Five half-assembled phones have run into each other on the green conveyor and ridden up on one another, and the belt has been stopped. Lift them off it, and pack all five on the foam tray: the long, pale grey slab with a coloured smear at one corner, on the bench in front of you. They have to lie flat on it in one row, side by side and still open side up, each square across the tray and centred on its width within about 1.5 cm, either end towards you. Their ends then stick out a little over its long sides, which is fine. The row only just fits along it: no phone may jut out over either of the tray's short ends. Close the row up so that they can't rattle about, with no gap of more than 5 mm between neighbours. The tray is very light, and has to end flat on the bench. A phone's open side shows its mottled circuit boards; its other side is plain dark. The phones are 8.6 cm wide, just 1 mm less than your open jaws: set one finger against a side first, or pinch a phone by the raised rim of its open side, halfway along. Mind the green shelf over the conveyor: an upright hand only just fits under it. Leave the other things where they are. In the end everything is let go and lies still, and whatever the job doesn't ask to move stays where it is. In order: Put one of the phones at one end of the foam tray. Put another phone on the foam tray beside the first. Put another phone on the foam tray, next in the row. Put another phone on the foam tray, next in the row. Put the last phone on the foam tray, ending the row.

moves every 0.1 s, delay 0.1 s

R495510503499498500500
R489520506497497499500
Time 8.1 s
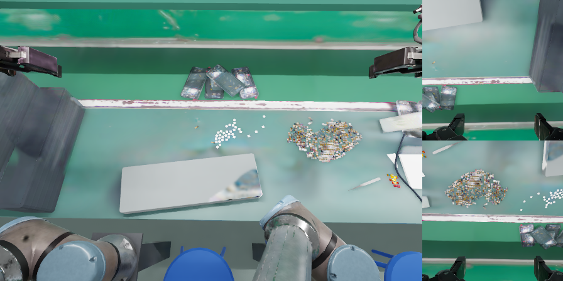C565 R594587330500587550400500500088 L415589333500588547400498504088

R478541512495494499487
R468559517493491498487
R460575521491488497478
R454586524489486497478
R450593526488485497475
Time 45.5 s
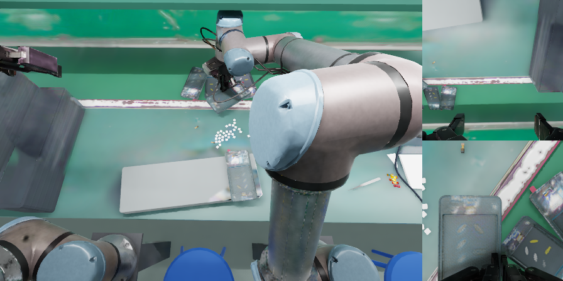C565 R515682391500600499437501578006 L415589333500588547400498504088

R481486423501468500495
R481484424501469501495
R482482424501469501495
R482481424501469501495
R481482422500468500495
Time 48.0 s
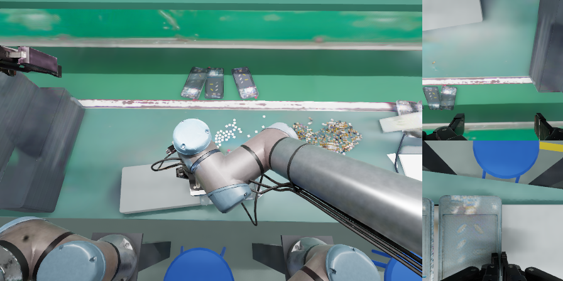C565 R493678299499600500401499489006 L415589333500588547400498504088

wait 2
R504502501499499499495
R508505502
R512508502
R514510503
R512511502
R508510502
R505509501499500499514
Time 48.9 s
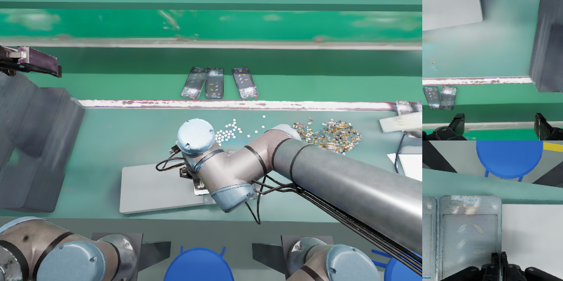C565 R496680300500600500401500488006 L415589333500588547400498504088

R503507501499500499508
R502505500499500499508
R501503500500500500508
R501502500
hold
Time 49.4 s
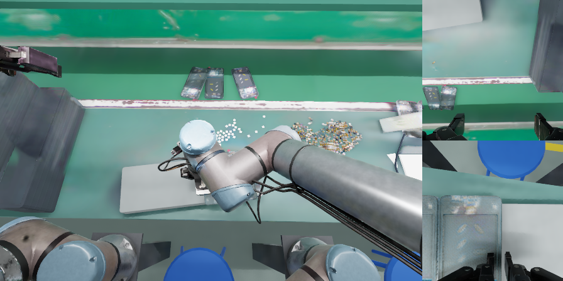C565 R497681300500600499401500488013 L415589333500588547400498504088

hold
hold
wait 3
R500490501
R500479502
R506479522499499499500
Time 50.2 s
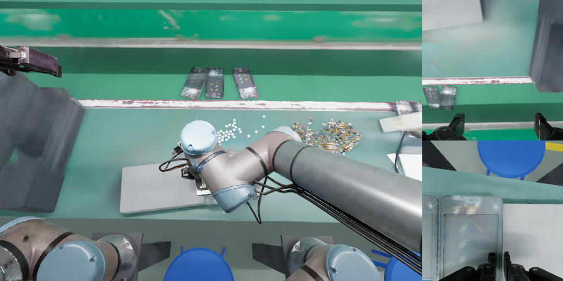C565 R497681300501600499401500488013 L415589333500588547400498504088

R512481543500499498500
R519490566499498497500
R525498582499498497500
R528504592499498496500
R530507597499498496500
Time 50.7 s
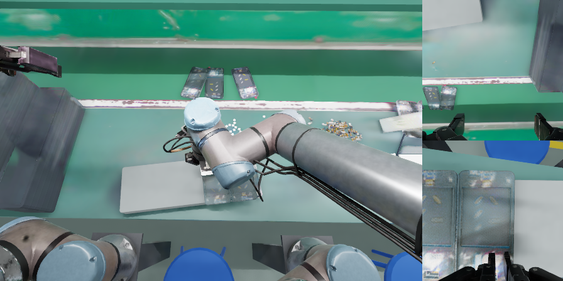C565 R502677316503600498401503487013 L415589333500588547400498504088

R531509600499497496500
R532510601499497496500
R532510602499497496500
R532510602499497496500
R532510603499497496500
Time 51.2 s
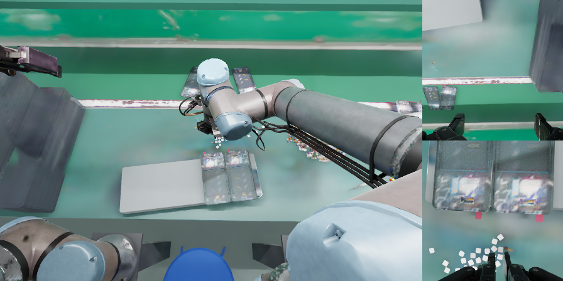C565 R511680346507600497402507484013 L415589333500588547400498504088

R532511603499498496500
R532511602498498496500
R532511602498498495500
R532511601498497495500
R531511600499497496500
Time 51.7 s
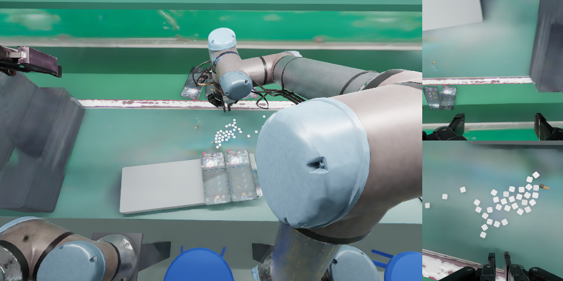C565 R521683377512599495402511481013 L415589333500588547400498504088

R529514594499498496500
R526516588499498497500
R523520578
R519522570
R515522559
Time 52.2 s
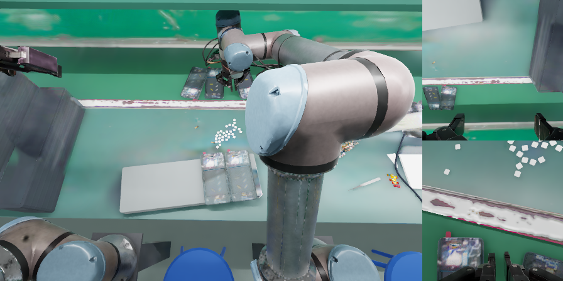C565 R529688404515599495403514479013 L415589333500588547400498504088

R512521550
R509515535
R506510522
R503505513
R501502507
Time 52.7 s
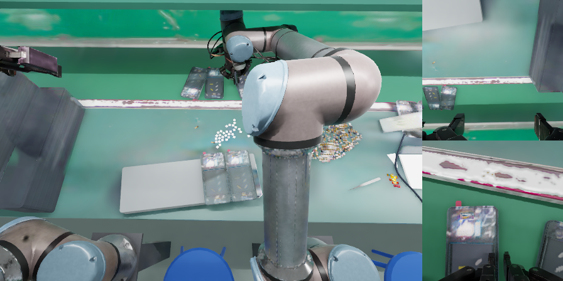C565 R532693415515599494403514479013 L415589333500588547400498504088

R500501504
hold
hold
hold
hold
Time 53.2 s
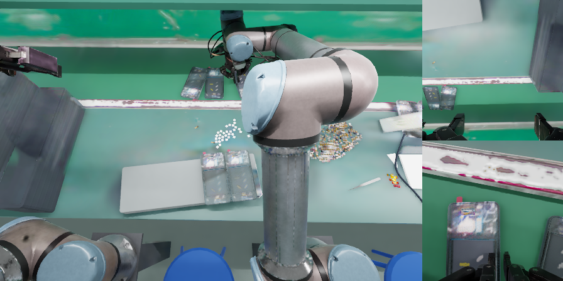C565 R532694416515599494403514479013 L415589333500588547400498504088

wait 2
R501503500502499506500
R502506502504499512500
R502508502505498514500
R502507504506498515500
R502507503504499511500
R501506502503499508500
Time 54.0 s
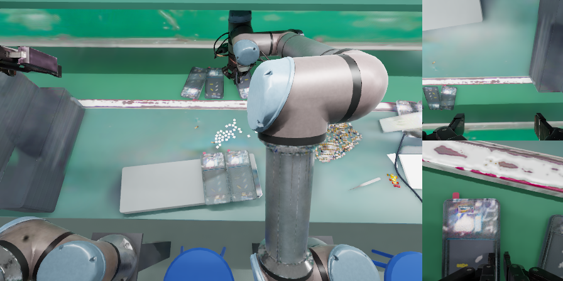C565 R532696417504600498403503478013 L415589333500588547400498504088

R501505501502500504500
R500505500
R500503500
hold
hold
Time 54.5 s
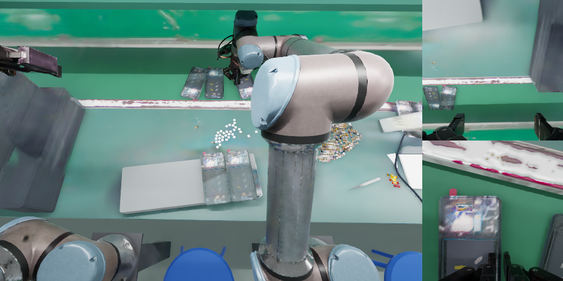C565 R532698417500600500403501477013 L415589333500588547400498504088

hold
hold
hold
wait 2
R500500500500500500486
R500500500500500500486
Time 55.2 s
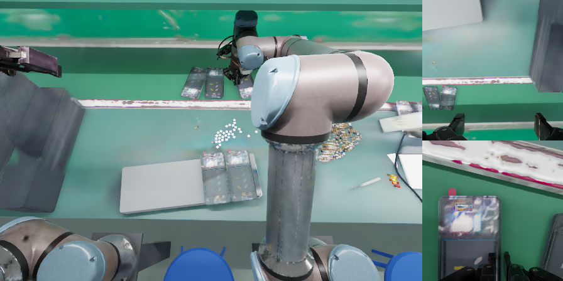C565 R532698417500600500403500478013 L415589333500588547400498504088

R500500500500500500486
hold
R500500500500500500493
R500500500500500500495
R500500500500500500495
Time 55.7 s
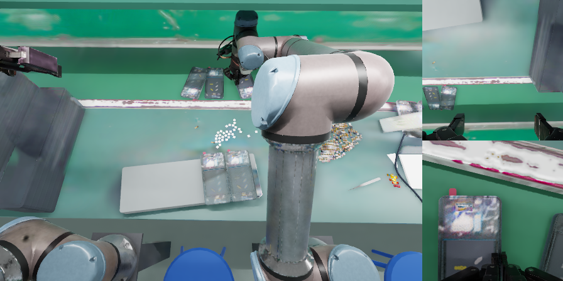C565 R532698417500600500402500478006 L415589333500588547400498504088

R500489500500499500495
R500477500
R498461497
R496447494
R484451472500501500495
R472461449
R461473427500502500495
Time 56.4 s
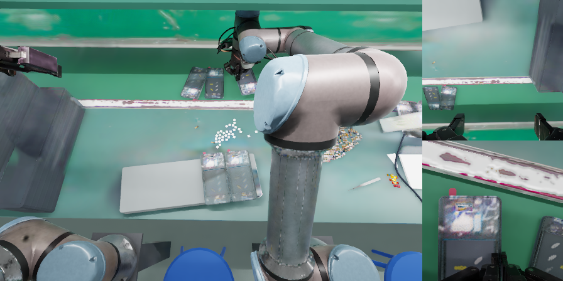C565 R531687413500600500402500478006 L415589333500588547400498504088

R455483413500503500495
R451486406
R450488402500503500495
R449485400
R449483400500503500495
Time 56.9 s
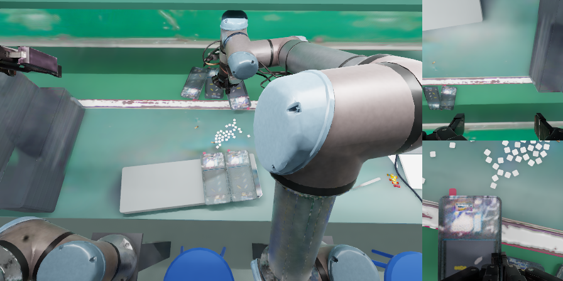C565 R517682387500600500402500481006 L415589333500588547400498504088

R449481400
R450479400500503500495
R450479400
R450480400500503500495
R449483399
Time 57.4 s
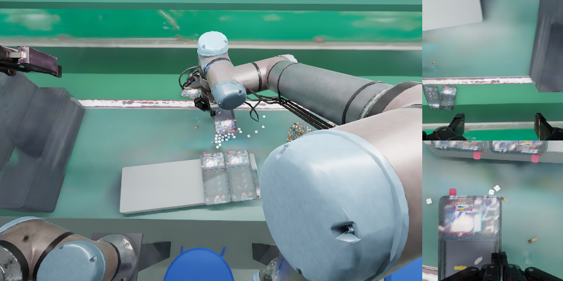C565 R501676357500600499401500484006 L415589333500588547400498504088

R449486399500503500495
R449491399
R449495399
R450499401500502500495
R451501403
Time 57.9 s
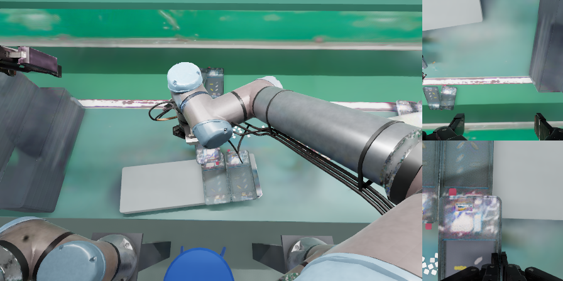C565 R486673326500600499401500486006 L415589333500588547400498504088

R457506412
R462510422
R469513436
R474515447
R482512464
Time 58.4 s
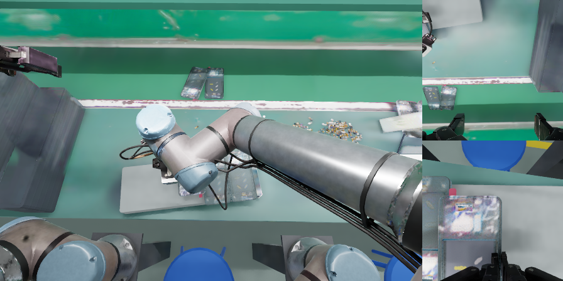C565 R475676304500600499401500488006 L415589333500588547400498504088

R488509477
R493505487
R496503493
R498501496
R499501498
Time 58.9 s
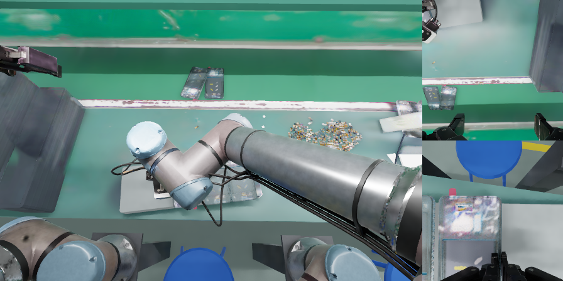C565 R471678297500600499401500488006 L415589333500588547400498504088

hold
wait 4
R505501501500501500495
R509503502
R513505503501502501495
R515506504
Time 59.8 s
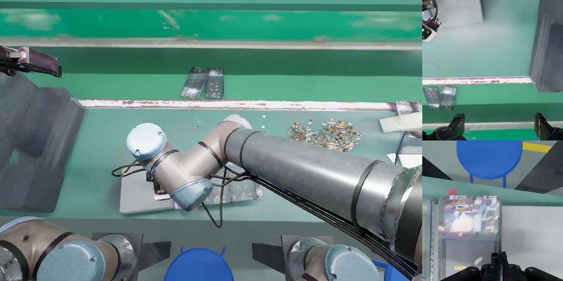C565 R472679297500600499401500488006 L415589333500588547400498504088

R512507503
R508507503
R505506502500501500514
R502504501500500500508
R501503501500500500508
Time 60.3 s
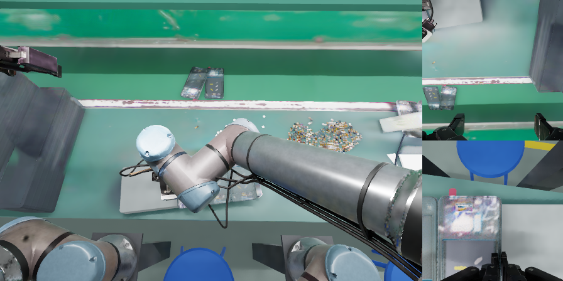C565 R475681297500600500401500489006 L415589333500588547400498504088

R501502501500500500508
hold
hold
hold
hold
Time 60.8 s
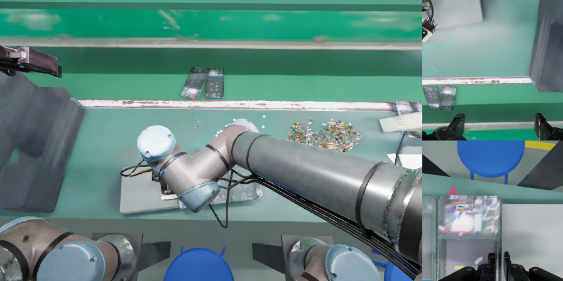C565 R475681297500600500401500489013 L415589333500588547400498504088

R501490501
R500479502
R500479524500503499500
R499481546500505498500
R499490570500507497500
R499499587500509496500
R500504598500510496500
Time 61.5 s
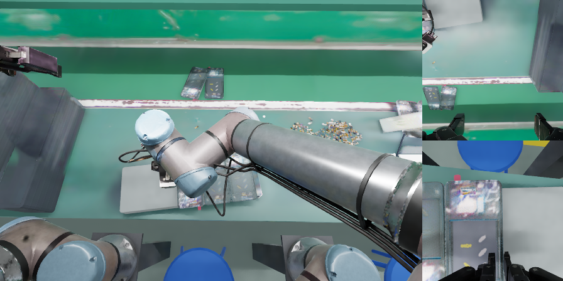C565 R475677309502600500400502493013 L415589333500588547400498504088

R500507603500511496500
R500509606500511495500
R500510607500511495500
R500510608499511495500
R500510608499512495500
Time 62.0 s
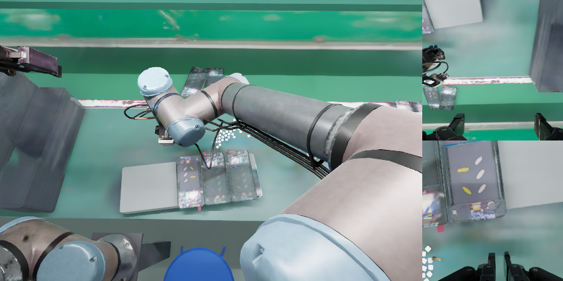C565 R475679340506600499400506505013 L415589333500588547400498504088

R500510608499512496500
R500511608500512496500
R500511608500511496500
R501511608500511495500
R501511607500511495500
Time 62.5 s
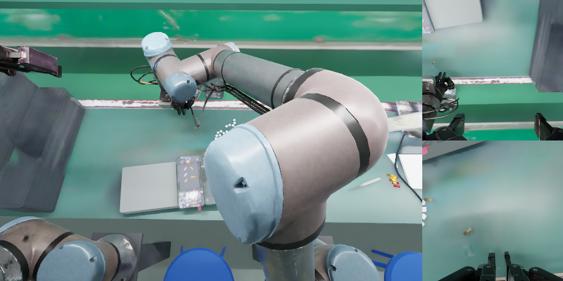C565 R475683373511599497402511517013 L415589333500588547400498504088

R501511606499511495500
R500514600500510496500
R500516594500508497500
R500520582500506498500
R500523573500504498500
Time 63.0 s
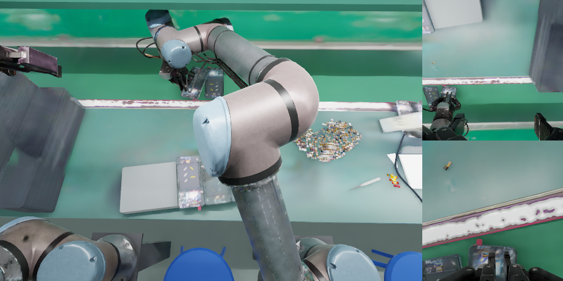C565 R475687404514599496405515526013 L415589333500588547400498504088

R501523560
R501522551
R501516535
R500510522
R500505512
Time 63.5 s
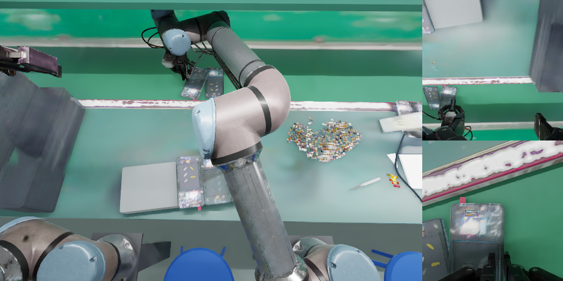C565 R475693420516599495406516528013 L415589333500588547400498504088

R499502505
R499501502
hold
hold
hold
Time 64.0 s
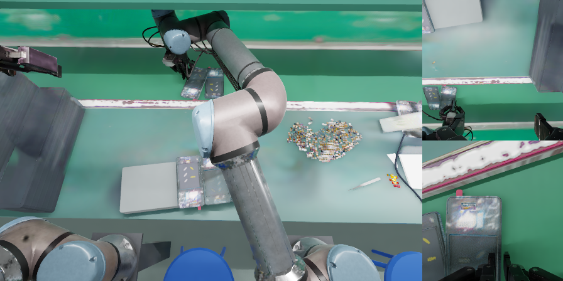C565 R475694421516599495406516528013 L415589333500588547400498504088

hold
R500503499
R500506499500500501500
R500508498
R500509498
R501507499
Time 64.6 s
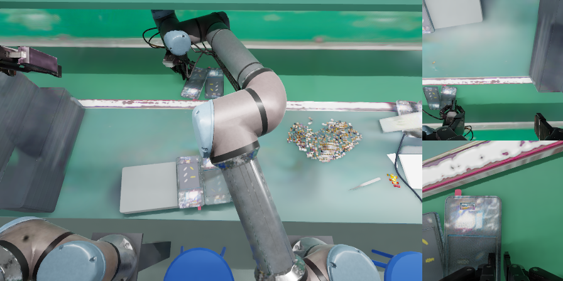C565 R475696421515599495405516528013 L415589333500588547400498504088

R501505499
R502504500
R502504500
R501502500
hold
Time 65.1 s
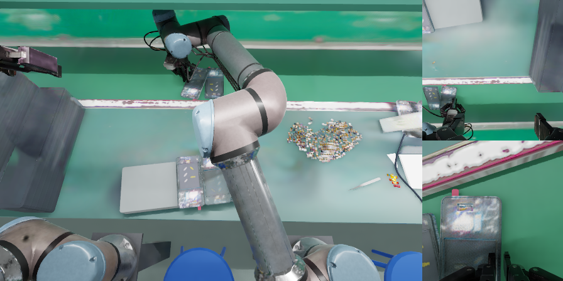C565 R475698421515599495405516528013 L415589333500588547400498504088

hold
hold
R501499501500501500486
R501498501500501500486
R501498501500501500486
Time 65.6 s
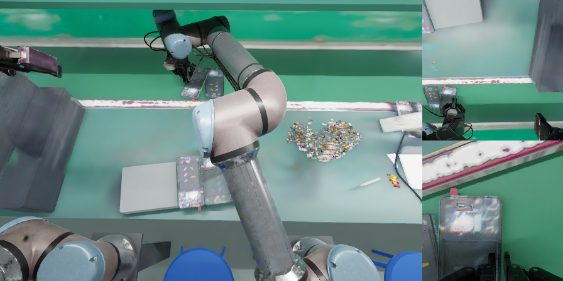C565 R475698421515599495405516529013 L415589333500588547400498504088

hold
R500500500500500500493
R500500500500500500495
R500500500500500500495
R500490501500500500495
R500479502
R499464499
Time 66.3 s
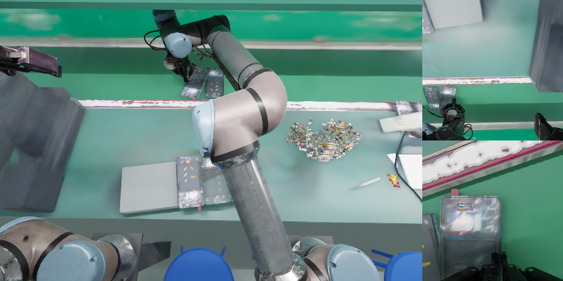C565 R475697421515599495406516529006 L415589333500588547400498504088

R498451496500499501495
R493453472500496502495
R488460448500493503495
R484473424500491504495
R480483408500489504495
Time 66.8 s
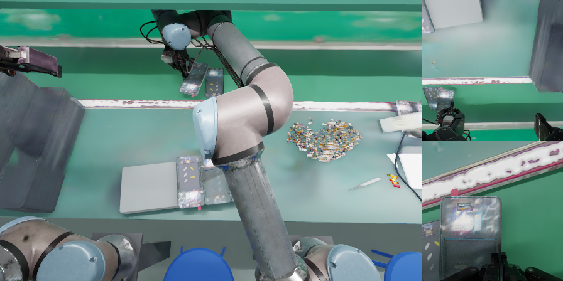C565 R474685414514599495405515526006 L415589333500588547400498504088

R480487399500489504495
R479488394500488504495
R479486392500488505495
R479484392500488505495
R479481392500488505495
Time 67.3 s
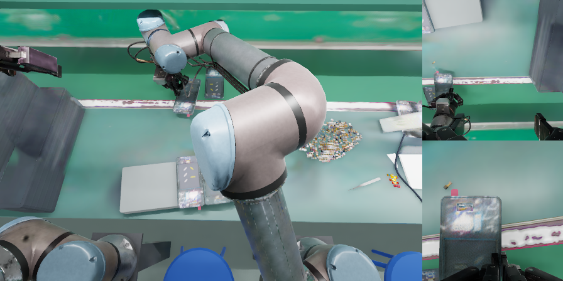C565 R467681383510599496402510515006 L415589333500588547400498504088

R478479393500488505495
R478479393500488505495
R478479393500488505495
R479482393500489504495
R479485392500489504495
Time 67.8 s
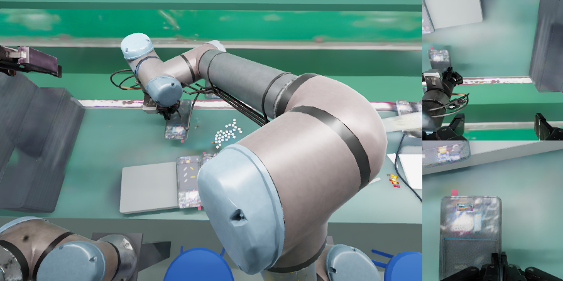C565 R461676352505600497400505503006 L415589333500588547400498504088

R479490392501490504495
R479493392501490504495
R479498394500491504495
R480501396500492503495
R482506406500494503495
